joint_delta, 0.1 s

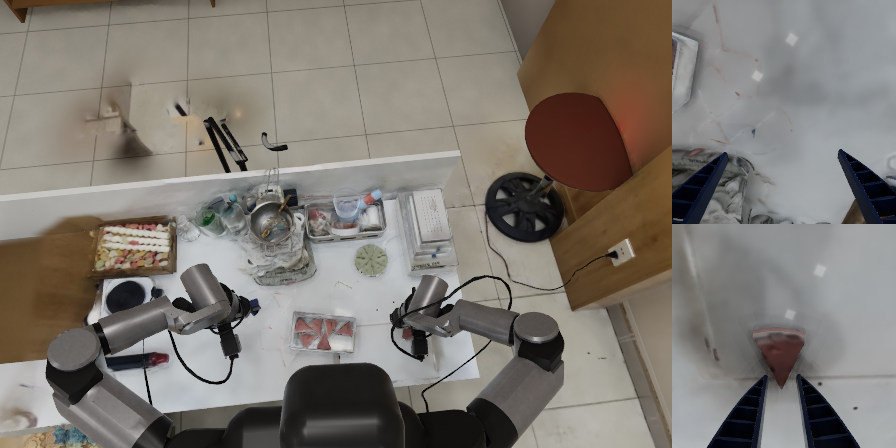R joints -55 -63 81 -103 118 -58 -32, 313 -248 24, 1 0 -100, -4 100 0, 27. L joints -72 74 -83 -114 -100 -66 15, 326 240 137, 0 0 -100, -28 96 0, 102. Camera 77 -20 1347, 39 -2 -92, -5 -100 0

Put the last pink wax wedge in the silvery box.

R505512503518500505497495 L500500500500500500500501
